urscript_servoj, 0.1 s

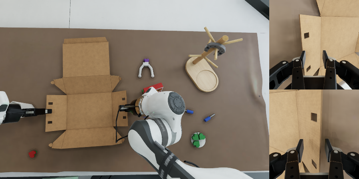R joints 17 17 21 -120 35 147 5, 473 34 45, -3 50 -86, 5 -86 -50, 42. L joints 1 -8 8 -140 -36 123 32, 455 409 70, 5 -50 -86, 5 -86 51, 42. Camera 462 0 751, 15 -2 -99, 1 -100 2
servoj([0.2931, 0.2979, 0.3602, -2.0878, 0.6189, 2.5679, 0.0820]) # right
rq_move(132) # right
servoj([0.0237, -0.1374, 0.1410, -2.4458, -0.6229, 2.1527, 0.5623]) # left
rq_move(133) # left

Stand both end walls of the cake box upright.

servoj([0.2991, 0.2997, 0.3589, -2.0843, 0.6133, 2.5704, 0.0959]) # right
servoj([0.0259, -0.0874, 0.1480, -2.4655, -0.6395, 2.1895, 0.6058]) # left
rq_move(132) # left
